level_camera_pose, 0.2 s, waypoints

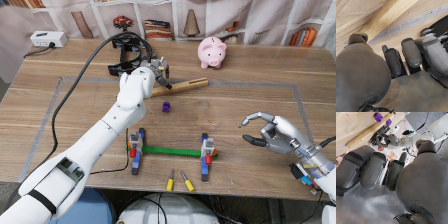R 219 575 301, -96 26 9, -9 2 -100, 27, tips -37 -146 233, -36 -182 233, -9 -140 134, 11 -142 126, 27 -153 114. L -2 712 592, 24 97 6, -21 -1 98, 41, tips -43 144 229, -42 193 229, -13 148 138, 9 151 137, 24 157 119. Camera 786, 0 85 53, 100 0 0
R555644325404526509491502400027t500500500i500500500m500500500r500500500l500500500 L499678398524597506479499598041t500500500i500500500m500500500r500500500l500500500

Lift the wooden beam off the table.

R555644325404526509491502400030t500499500i500501500 L499680399524597507476499597043
